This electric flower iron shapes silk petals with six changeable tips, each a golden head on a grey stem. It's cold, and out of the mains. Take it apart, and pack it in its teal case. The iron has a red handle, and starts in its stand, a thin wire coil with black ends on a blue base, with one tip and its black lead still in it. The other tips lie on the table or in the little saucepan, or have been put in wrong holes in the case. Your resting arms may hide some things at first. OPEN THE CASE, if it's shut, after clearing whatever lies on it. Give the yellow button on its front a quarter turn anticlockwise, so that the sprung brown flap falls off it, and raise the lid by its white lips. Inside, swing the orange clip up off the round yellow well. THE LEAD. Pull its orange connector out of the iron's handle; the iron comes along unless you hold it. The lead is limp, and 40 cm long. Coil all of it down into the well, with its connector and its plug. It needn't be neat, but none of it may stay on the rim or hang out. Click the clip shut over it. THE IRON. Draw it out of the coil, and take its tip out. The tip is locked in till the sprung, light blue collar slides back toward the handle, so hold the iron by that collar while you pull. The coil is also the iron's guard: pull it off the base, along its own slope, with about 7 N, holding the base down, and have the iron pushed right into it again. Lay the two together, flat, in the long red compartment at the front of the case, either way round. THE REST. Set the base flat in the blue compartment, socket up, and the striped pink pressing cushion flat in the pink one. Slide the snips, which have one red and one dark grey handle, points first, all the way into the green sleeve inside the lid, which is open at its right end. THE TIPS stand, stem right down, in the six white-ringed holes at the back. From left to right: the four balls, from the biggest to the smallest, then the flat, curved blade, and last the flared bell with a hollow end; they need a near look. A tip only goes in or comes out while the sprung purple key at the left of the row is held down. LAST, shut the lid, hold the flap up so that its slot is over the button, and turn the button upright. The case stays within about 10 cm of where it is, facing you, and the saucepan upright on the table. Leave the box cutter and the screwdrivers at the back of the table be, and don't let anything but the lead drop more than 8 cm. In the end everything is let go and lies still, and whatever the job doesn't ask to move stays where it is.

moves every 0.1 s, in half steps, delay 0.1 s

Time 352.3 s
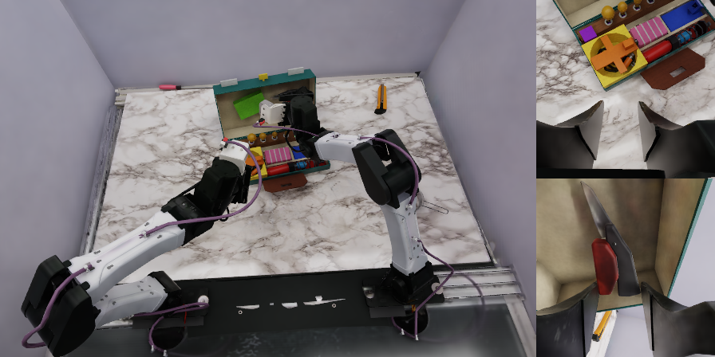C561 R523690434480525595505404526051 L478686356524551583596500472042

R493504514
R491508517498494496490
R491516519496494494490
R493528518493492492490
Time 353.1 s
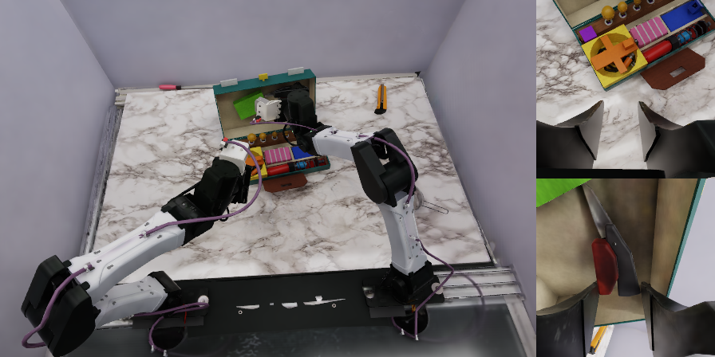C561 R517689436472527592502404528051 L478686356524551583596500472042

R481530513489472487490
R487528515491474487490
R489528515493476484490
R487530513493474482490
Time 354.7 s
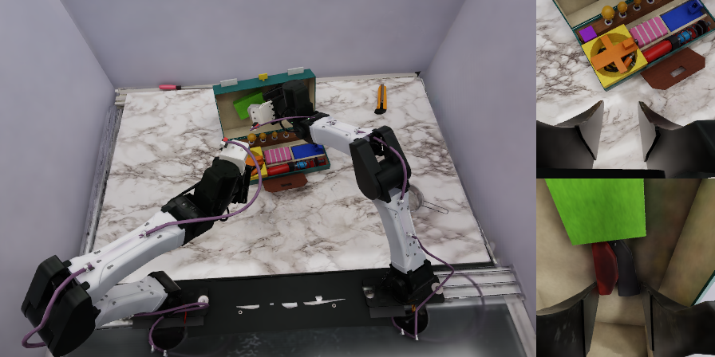C561 R507692440456540580477408533051 L478686356524551583596500472042

R462508494507490488490
R466510496507490490490
R470512496505492490490
R474514496505494490490
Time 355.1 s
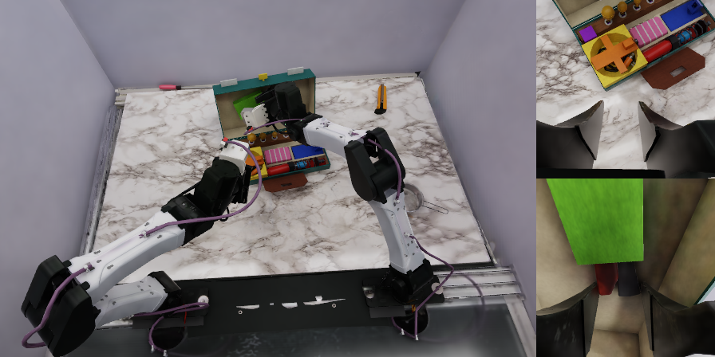C561 R501692438454540579473409530051 L478686356524551583596500472042

R478516497503496490490
R480518497503496490490
R484518497501498492490
R484520495501498492490
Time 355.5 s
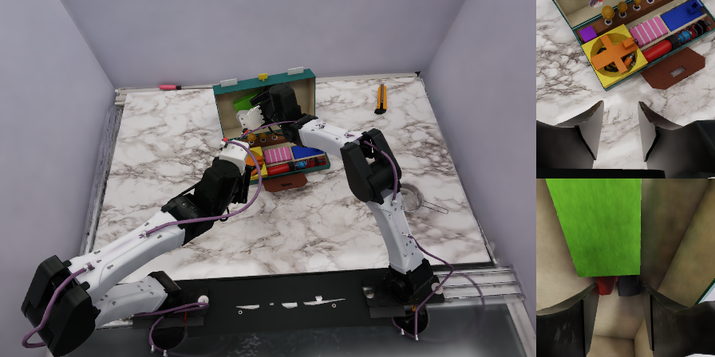C561 R498693437454540579470409528051 L478686356524551583596500472042

R484518495501498492490
R484520495501498492490
R486518497502498494490
R488516499502496494490
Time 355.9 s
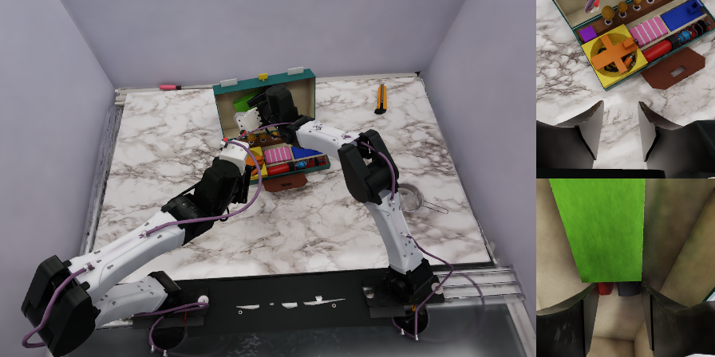C561 R496693437455540580469409528051 L478686356524551583596500472042

R490516499502496494490
R490516497502494494490
R490516497502494494490
R490516497502494494490
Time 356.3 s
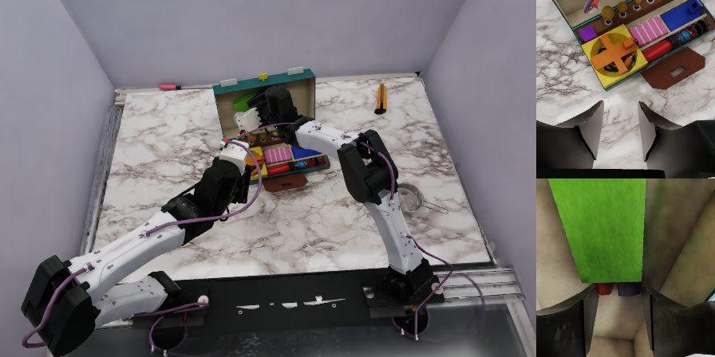C561 R496693437455540580469409528051 L478685356524551583596500472042

R490516497500496496490
R490514497
R492512499
R492512499
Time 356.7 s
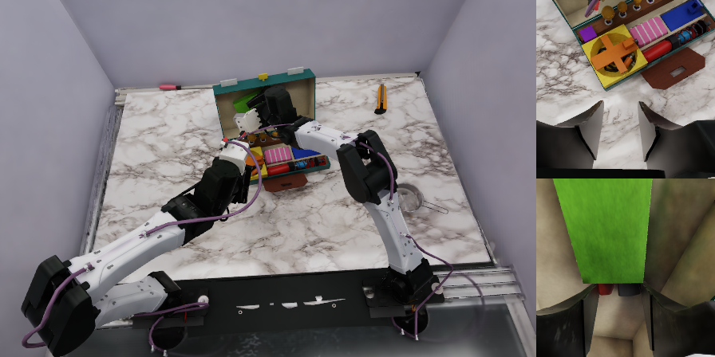C561 R496694437456540580467410527051 L478685356524551583596500472042

R492512499
R494510498
R494510496
R494510496
R494510496
R494510496
R494508496
R494510496
R494510496
R494510496
R494508496
R494508496498496500514
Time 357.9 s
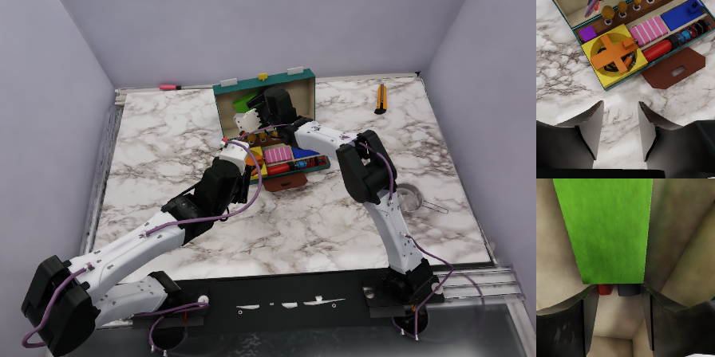C561 R496694437456540581467410527051 L479685356524551583596500472042

R494508496498496500511
R494508496498496500510
R500504496
R500502496
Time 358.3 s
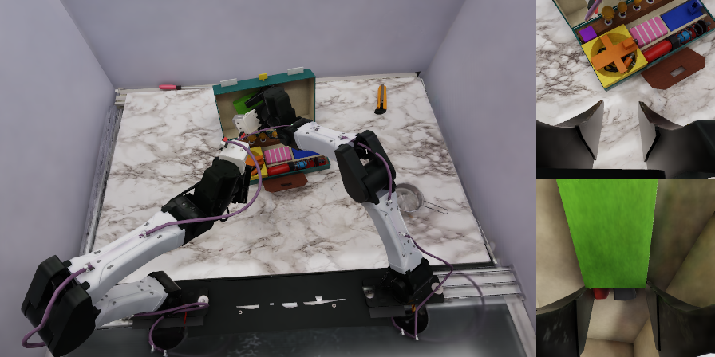C561 R495695437455540580467410526062 L479685356524551583596500472042

R500502496
R510488475498502506500
R521474453501506510500
R534470432493512518500
R543460423488520525500
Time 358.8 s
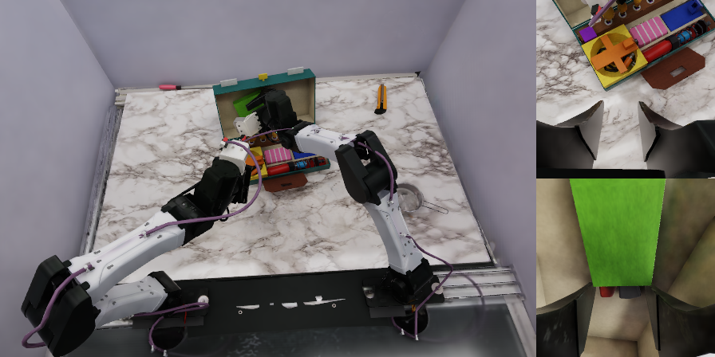C561 R496697434455541579467410527062 L479685356524551583596500472042

R550434437486530537500
R559426448485536543500
R571430457481542547523
R580442461477546548523
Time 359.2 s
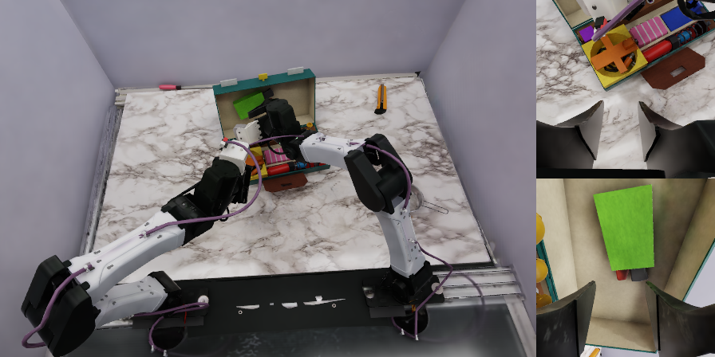C561 R497694422452542577481409537065 L479685356524551583596500472042

R582450463475548546517
R584456462475548544500
R586458462475548542500
R588458464475546542500
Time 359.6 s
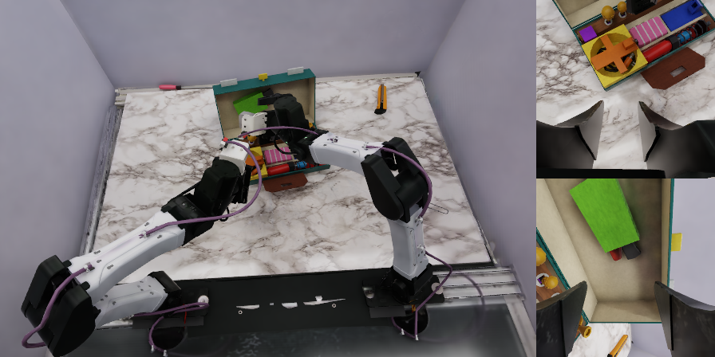C561 R503686416454539580507412547084 L479685356524551583596500472042

R590456466475546542500
R592456466475546542500
R594460468475546542500
R596464468475546542500
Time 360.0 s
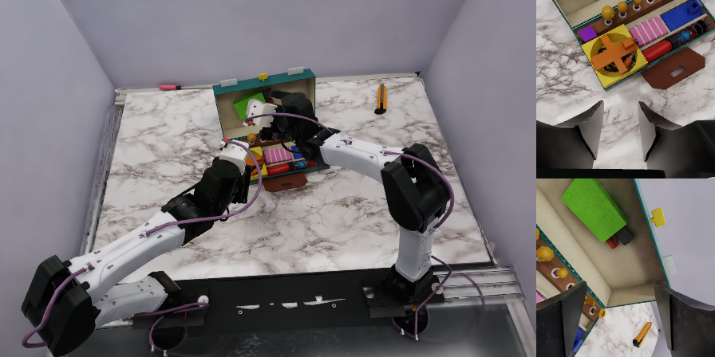C561 R507679410455538581531422554084 L479685356524551583596500472042

R597468486475546542500
R598468502475546542500
R586474528475548542500
R571478549477546544500
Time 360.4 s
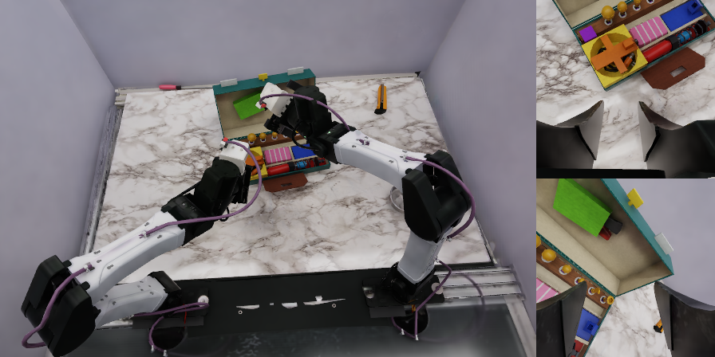C561 R514673408459538583553436555084 L479685356524551583596500472042

R550476565481546547500
R537492572481544547500
R533522570477542546500
R532532568475542544500
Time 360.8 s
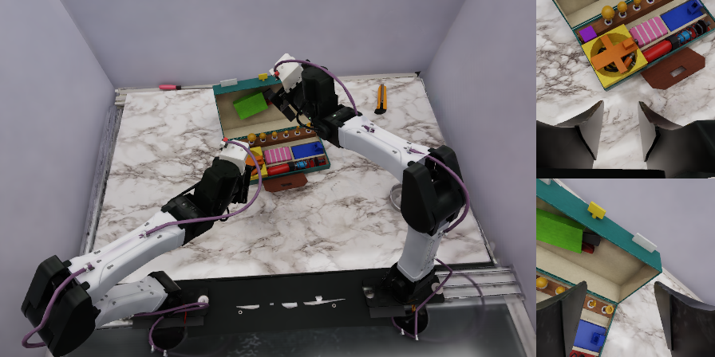C561 R517666418463533587575455549084 L479685356524551583596500472042

R534526568475542544500
R537516570477542546500
R539510570479542545500
R541514570479542543500
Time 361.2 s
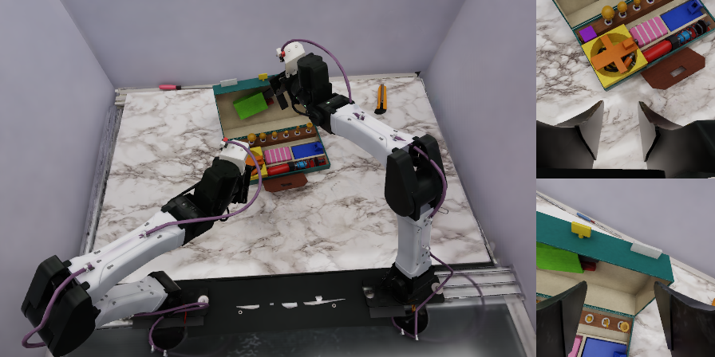C561 R515669428467534588588477542084 L479685356524551583596500472042

R538518566480540537500
R538520562482536533500
R540522554487530521500
R541522551493524510500
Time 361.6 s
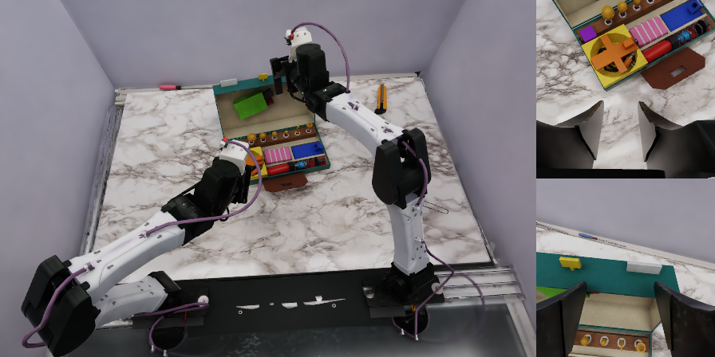C561 R513669437470533590594497533084 L479685356524551583596500472042

R543522547496520502500
R545522543498518498500
R546518531496518496500
R546516527496516496500
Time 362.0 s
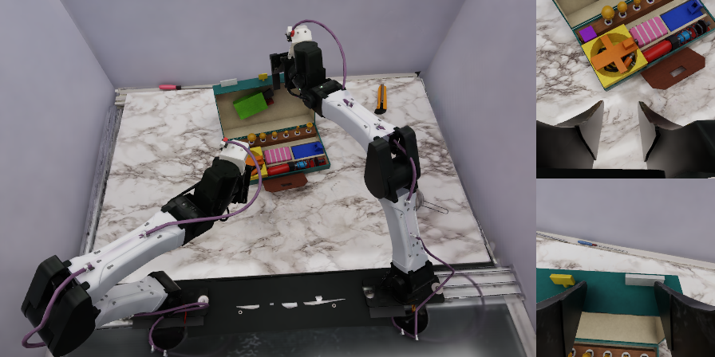C561 R513672443471532590595501530084 L479685356524551583596500472042

R546512527496516496500
R546512527498516496500
R548516525496516496500
R546518529498516496500
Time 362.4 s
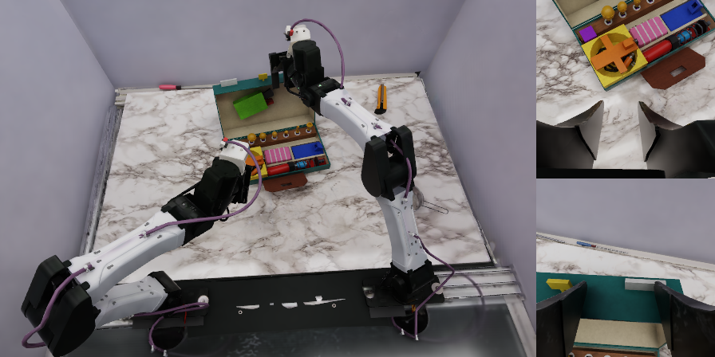C561 R512673444471532590595501530084 L479685356524551583596500472042

R544522533498516496500
R544522533498516498500
R546518527498516498500
R548516523498516496500
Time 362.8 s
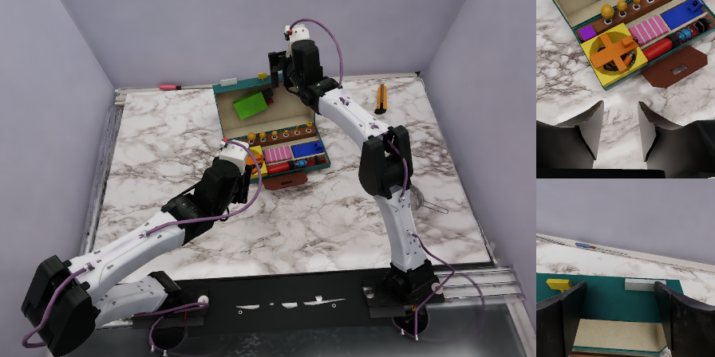C561 R512674446471532590595501530084 L479685356524551583596500472042

R547514521498516496500
R547514521498516496500
R547514519498516498500
R547514519498516498500
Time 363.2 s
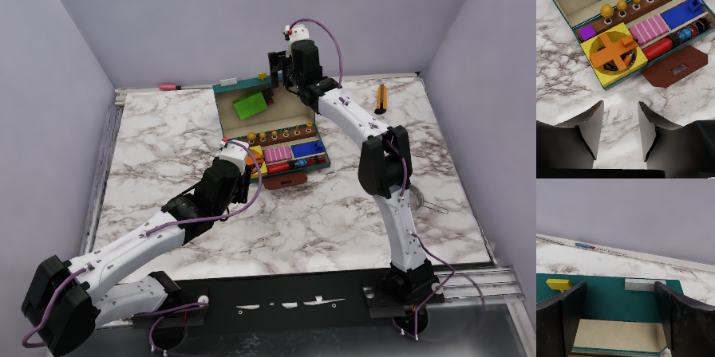C561 R512674447472533590595501530084 L479685356524551583596500472042

R547514519498514498500
R545514517498514496500
R537512514498512496500
R525510508498510496500
R508504501
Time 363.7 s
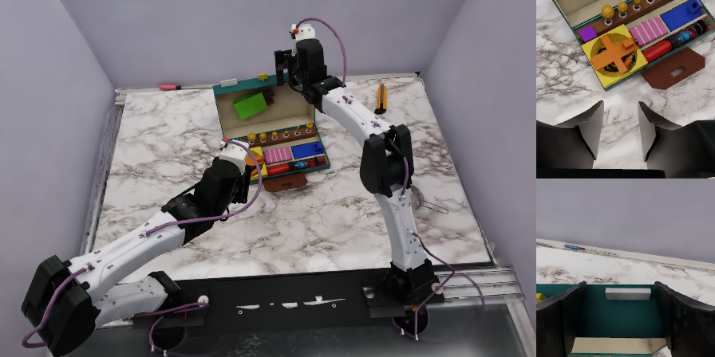C561 R517676449477533591597501525084 L479685356524551583596500472042

R493498492
R489498491
R491498491
R491498493
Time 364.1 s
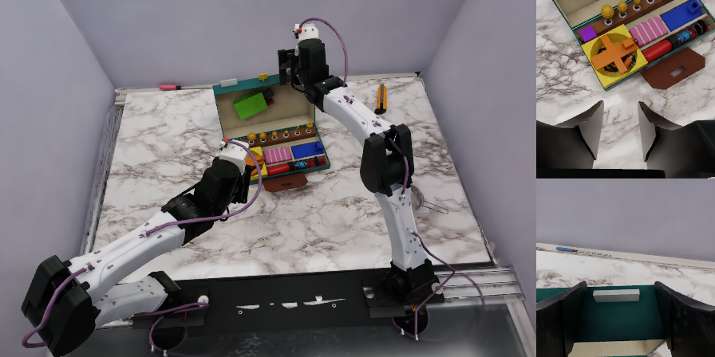C561 R520676450480533592598500522084 L479685356524551583596500472042

R491498493
R491498493
R491498493
R492498495
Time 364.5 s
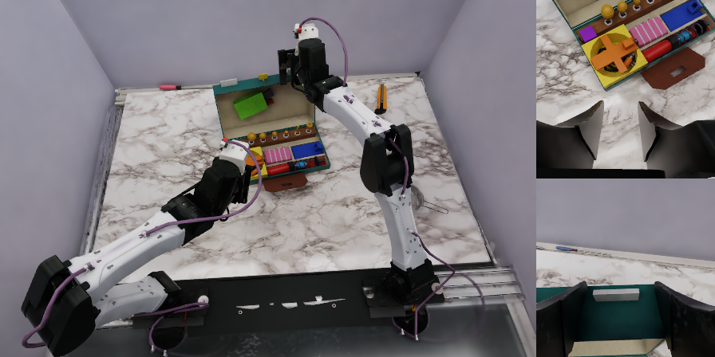C561 R520676450480534592598500521084 L479685356524551583596500472042

R492498495
R494494494
R494488494
R496488494
R496490496
R498490498
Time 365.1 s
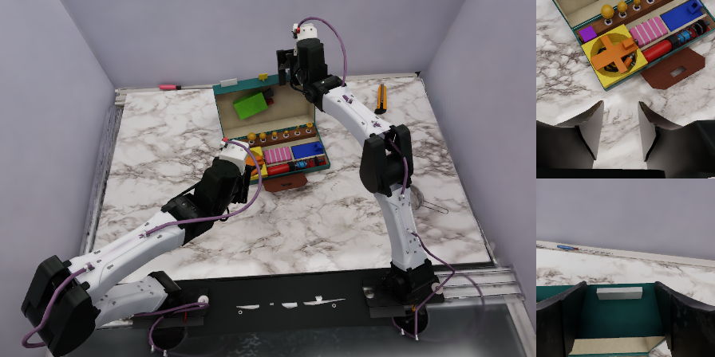C561 R519676450480534592598499522084 L479685356524551583596500472042

R500490500
R500490500
R500492500
R500492500
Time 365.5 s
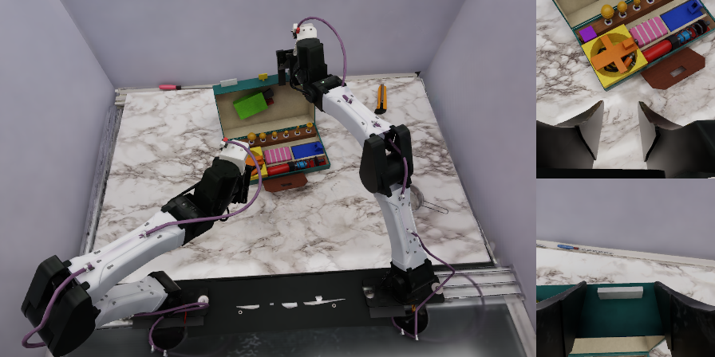C561 R519676449480535592598499522084 L479685356524551583596500472042

R500492500
R500492500
R500492500
R500492500
R500492500
R500492500
R500492500502498502460
R500492500502498502460
R502492500502500502460
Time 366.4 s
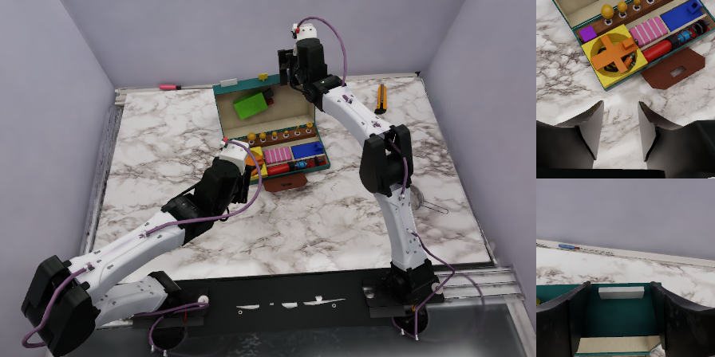C561 R519676449479535591597499522062 L479685356524551583596500472042

R498494500502498502460
R500492500502500502460
R500494500502500502460
R503490488498500502490
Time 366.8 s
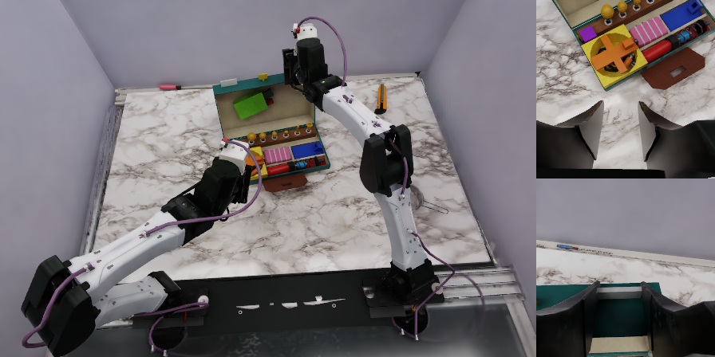C561 R519676450480535592598499522050 L479685356524551583596500472042

R506484476496500500490
R511476455494500500490
R518470437490502499490
R523468418488502497490
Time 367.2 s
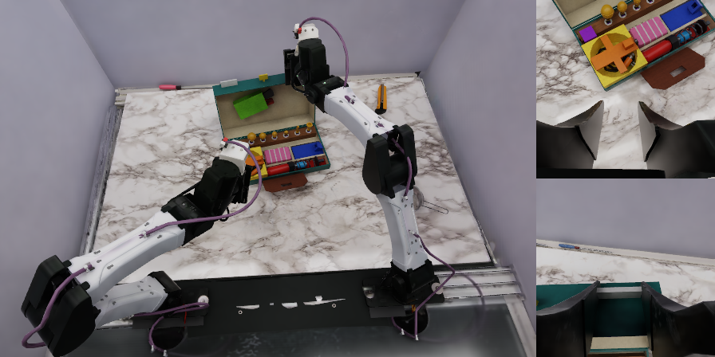C561 R520674447479534591597500522050 L479685356524551583596500472042

R524470406486504497490
R519480423486504497490
R521488420486506497490
R521492420488506499490
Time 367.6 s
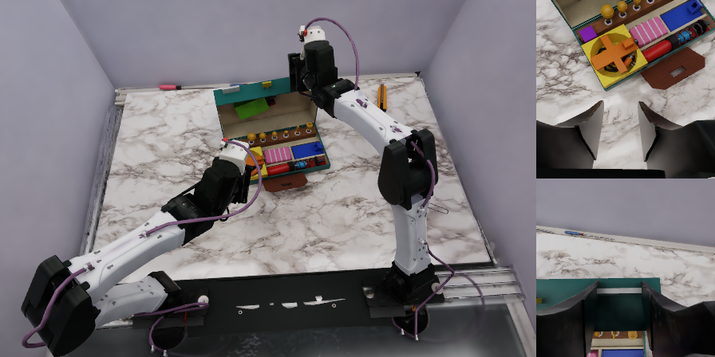C561 R522669435478539590597500523050 L479685356524551583596500472042

R518494431490506499490
R519500423490506499490
R519502423490506499490
R516504435492504501490
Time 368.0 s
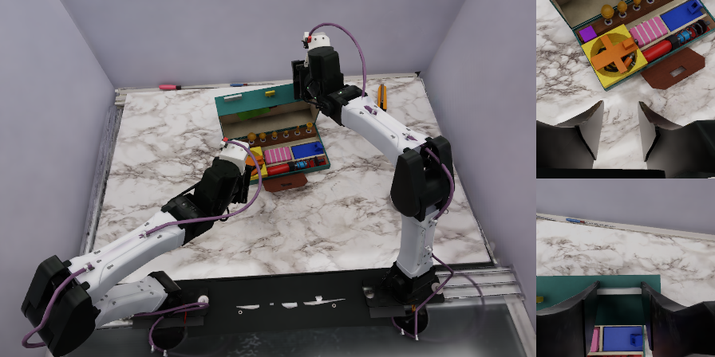C561 R525668425479542588597500524050 L479685356524551583596500472042

R517510429492506501490
R517512425494506500490
R514512439494506500490
R514520435496506502490
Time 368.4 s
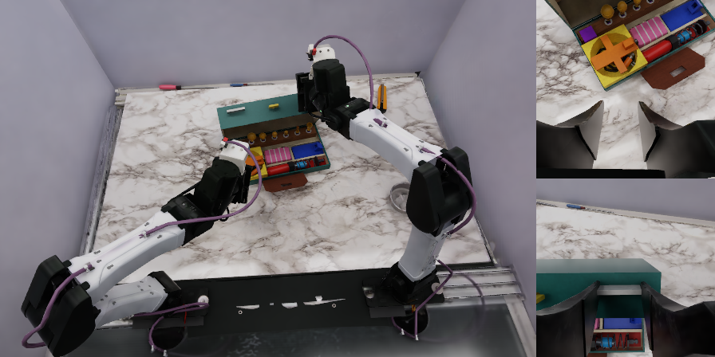C561 R527669414479544587597499524050 L479685356524551583596500472042

R514524437498506504490
R512522443498506502490
R512532441496506502490
R510536445498508506490
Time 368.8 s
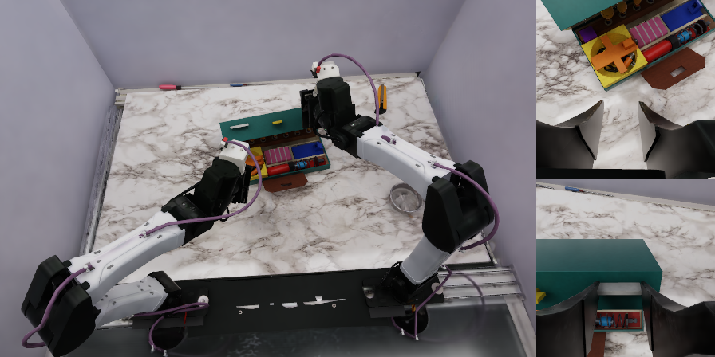C561 R530673404479545587597499524050 L479685356524551583596500472042

R511534449498508506490
R510546445496506504490
R509550451498508506490
R507546457498508506490
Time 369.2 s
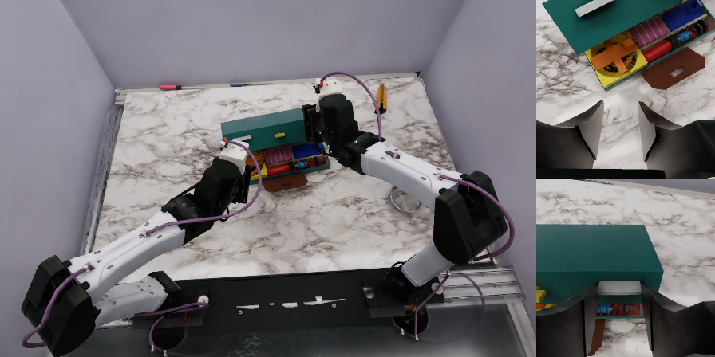C561 R532678396479545587597498524050 L479685356524551583596500472042

R507560455494506506490
R505566458494506506490
R504562464494506506490
R504578462490506505490
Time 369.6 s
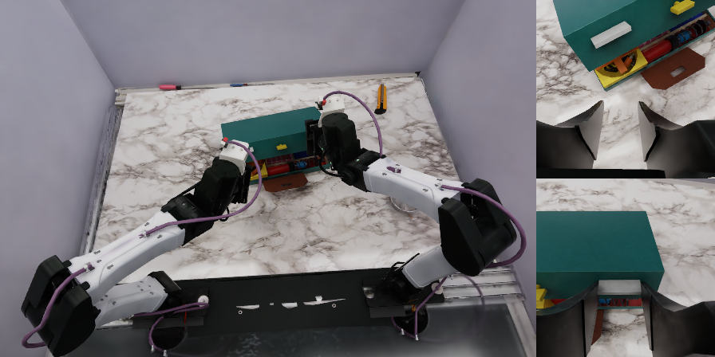C561 R533684389479543588597499524050 L479685356524551583596500472042

R502580468490504503490
R502582468488504503490
R502586472486504501490
R502586474484504501490
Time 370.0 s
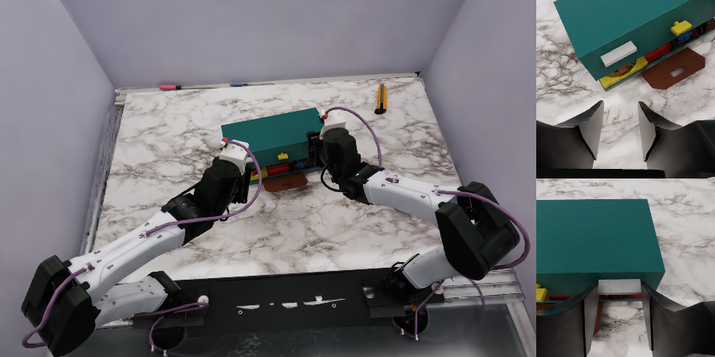C561 R534689386479541589597499523050 L479685356524551583596500472042

R500588476482502499490
R501586478482502497490
R501586480480502497490
R501586480478502495490
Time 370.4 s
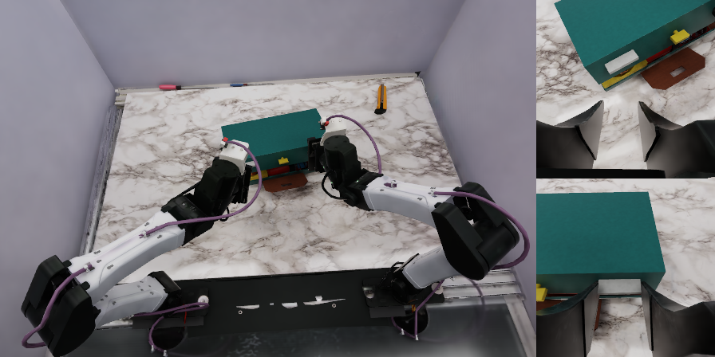C561 R534693384479539589597500523050 L479685356524551583596500472042

R503586480478502495490
R503586480478502493490
R503586480478502493490
R503584482478502493490
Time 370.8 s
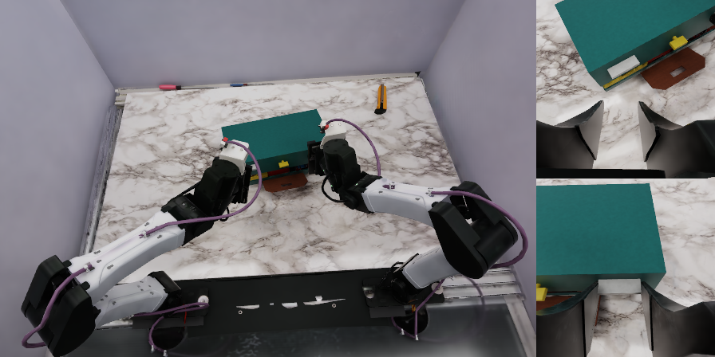C561 R535696383479541589597500523050 L479685356524551583596500472042

R501576484480500493490
R501568488482500493490
R501564488482500495490
R501562490484500495490
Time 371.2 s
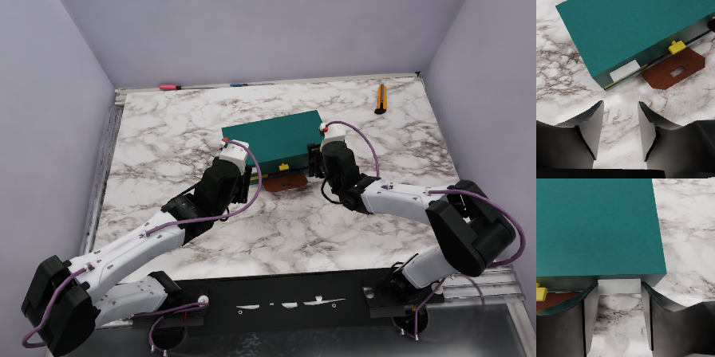C561 R535698382480543588597500522050 L479685356524551583596500472042

R501562490484500495490
R501562490484500495490
R499554492486500495490
R500540496488500497490
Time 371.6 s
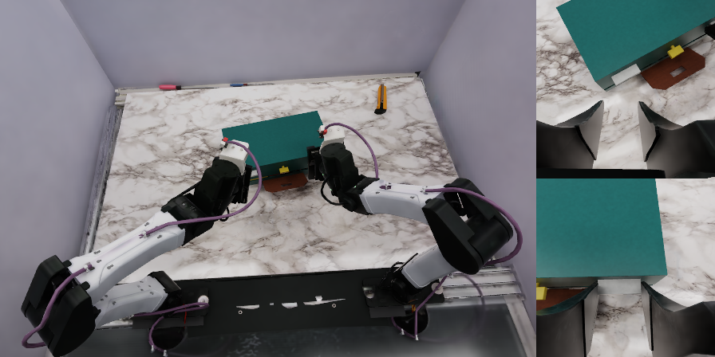C561 R535701381480546587597500523050 L479685356524551583596500472042

R500532498492500497490
R498526498492500497490
R498516500
R498516500
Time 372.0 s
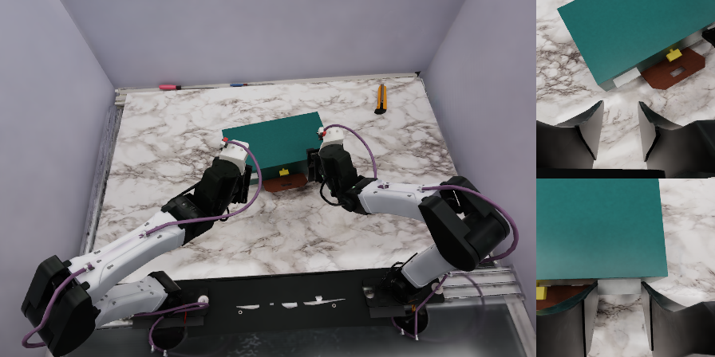C561 R535703380480548586597500522050 L479685356524551583596500472042

R498516500
R498516500
R498516500
R498516500
R498516500
R498516500
R498516500
R498516500
R498516500496500498526
R498516500496500498526
R498516500496500498524
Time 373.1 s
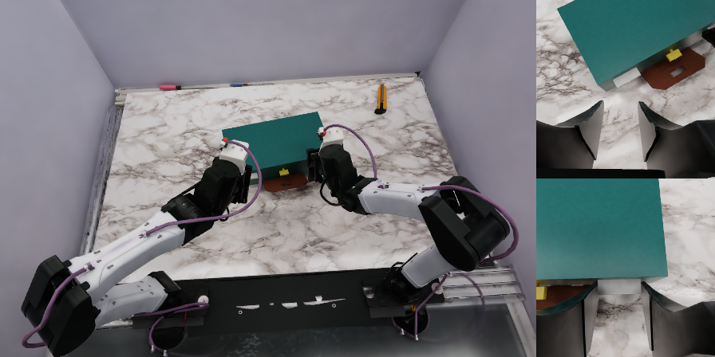C561 R535704380480548585597500523061 L479685356524551583596500472042

R502510502
R504502504
R504498506
R504496506
